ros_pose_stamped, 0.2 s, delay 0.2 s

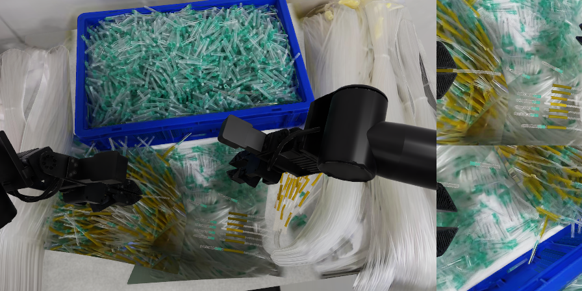R 371 9 94, 8 43 -90, 98 -18 0, 17. L 275 223 112, 7 -43 -90, -99 -15 -1, 4. Camera 157 17 803, 35 5 -93, 14 -99 0
right_pose: {position: {x: 0.3715, y: 0.0089, z: 0.0942}, orientation: {x: -0.748, y: -0.624, z: -0.172, w: 0.143}}
right_gripper: {position: 0.0169}
left_pose: {position: {x: 0.2748, y: 0.2226, z: 0.1118}, orientation: {x: 0.738, y: -0.637, z: 0.170, w: 0.143}}
left_gripper: {position: 0.0037}

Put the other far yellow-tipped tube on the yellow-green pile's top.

right_pose: {position: {x: 0.3525, y: 0.0122, z: 0.0813}, orientation: {x: -0.757, y: -0.613, z: -0.176, w: 0.140}}
right_gripper: {position: 0.0177}
left_pose: {position: {x: 0.2661, y: 0.2461, z: 0.1122}, orientation: {x: 0.739, y: -0.636, z: 0.169, w: 0.147}}
left_gripper: {position: 0.0000}
